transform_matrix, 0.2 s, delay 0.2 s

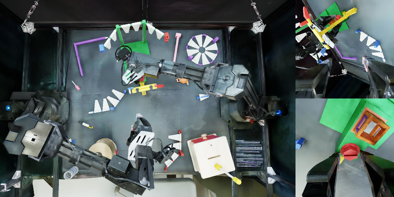R 153 19 52, -6 -6 -100, 66 -76 1, 34. L -49 34 234, 69 6 -72, -70 32 -64, 55. Camera -20 6 857, 9 -2 -100, -1 -100 2
right matrix: 0.753 0.655 -0.062 0.153 0.652 -0.755 -0.062 0.019 -0.087 0.006 -0.996 0.052; gripper: 0.034
left matrix: -0.197 -0.696 0.690 -0.049 -0.944 0.324 0.057 0.034 -0.264 -0.640 -0.721 0.234; gripper: 0.055

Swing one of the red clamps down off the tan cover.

right matrix: 0.754 0.654 -0.058 0.156 0.652 -0.756 -0.057 0.020 -0.081 0.005 -0.997 0.069; gripper: 0.035
left matrix: -0.361 -0.686 0.632 -0.065 -0.874 0.485 0.028 0.044 -0.325 -0.542 -0.775 0.233; gripper: 0.054
